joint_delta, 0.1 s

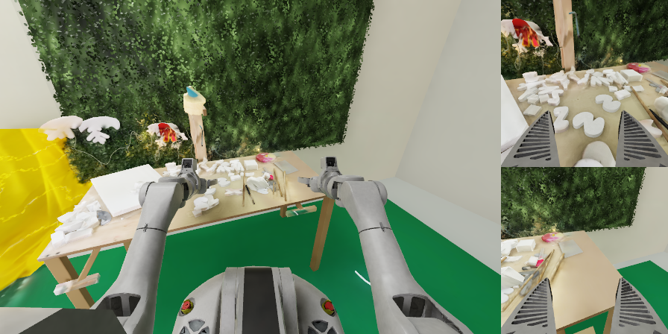R joints -68 -1 1 -102 0 -55 0, 509 -248 97, 90 -2 -44, -2 -100 1, 118. L joints 68 0 -1 -101 0 54 -1, 508 239 86, 89 0 -45, 1 -100 1, 118. Base. Camera -248 25 545, 89 0 -46, 0 -100 0

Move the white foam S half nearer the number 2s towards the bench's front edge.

B509504491
